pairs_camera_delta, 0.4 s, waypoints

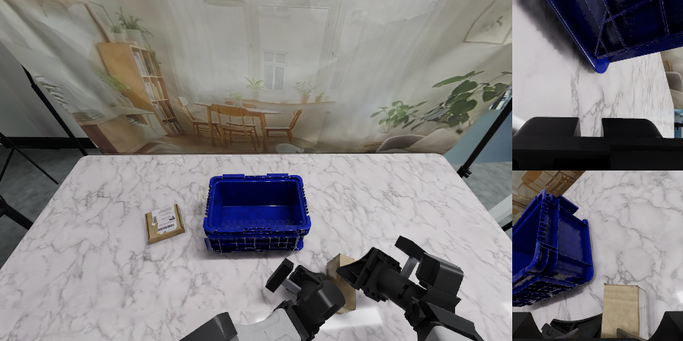R 226 264 584, -38 -16 91, 76 51 40, 42. L 195 309 671, 27 -24 93, 49 -80 -35, 0. Camera 715, 0 -68 -74

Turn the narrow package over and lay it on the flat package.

R: position x=-35 y=+10 z=-6 rotation rx=-8.0 ry=-3.0 rz=+2.7 grip=-1 | L: position x=-2 y=+1 z=-8 rotation rx=+0.1 ry=+4.2 rz=+0.3 grip=+1
